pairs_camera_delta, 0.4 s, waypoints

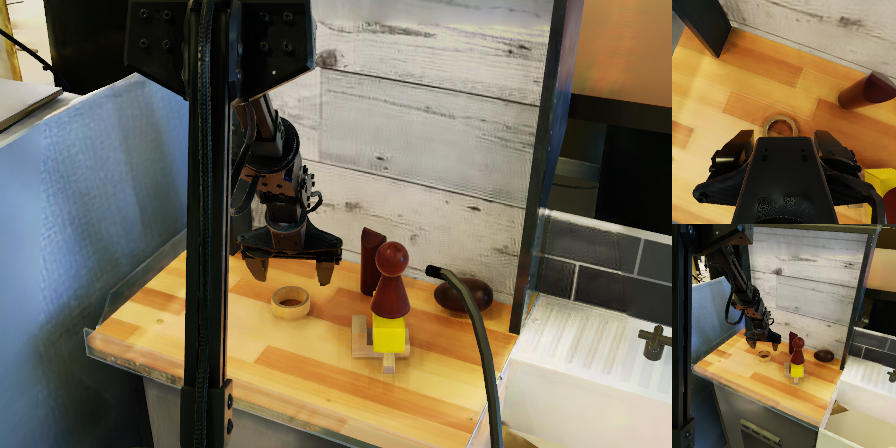R -43 44 891, 3 53 85, 100 5 -7, 56. Camera 565, 0 -85 -53

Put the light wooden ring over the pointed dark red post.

position x=-4 y=+32 z=+18 rotation rx=-1.2 ry=-0.6 rz=-1.1
